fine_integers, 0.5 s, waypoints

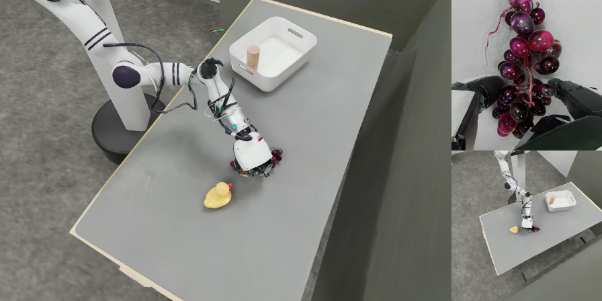R 302 -464 23, 18 -2 -98, -11 -99 0, 48, tips 15 34 153, 16 108 157, -2 74 90, -21 74 81, -41 76 77. Camera 13 -780 816, 25 44 -86, 86 -50 0
30165,-46396,2317,31159,-1773,2788,4824,1460,3377,15318,1586,10826,15749,-224,7359,8950,-2132,7395,8080,-4055,7575,7654

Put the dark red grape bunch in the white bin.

30337,-46199,4042,31210,-1191,2697,1161,1471,3319,15318,1588,10843,15752,-224,7359,8948,-2132,7395,8081,-4055,7575,7653
